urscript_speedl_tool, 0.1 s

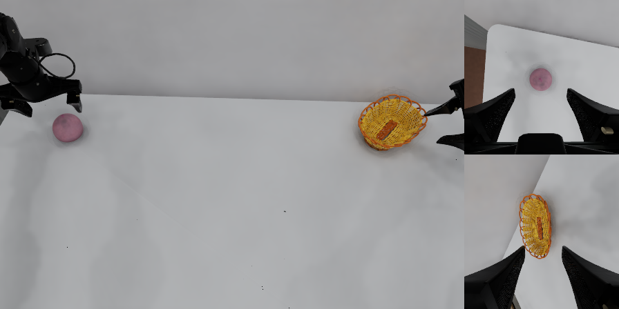R 417 533 483, -41 76 50, 49 65 -58, 57. L -380 537 538, -4 97 25, 99 0 14, 96. Camera 636, 0 79 61, 100 0 0

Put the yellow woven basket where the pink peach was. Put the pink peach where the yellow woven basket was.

speedl(in_tool([0.005, 0.000, 0.002, 0.00, -0.02, 0.00]), a=5) # right
rq_move(106) # right
speedl(in_tool([0.006, -0.003, 0.004, 0.00, 0.00, 0.00]), a=5) # left
rq_move(8) # left
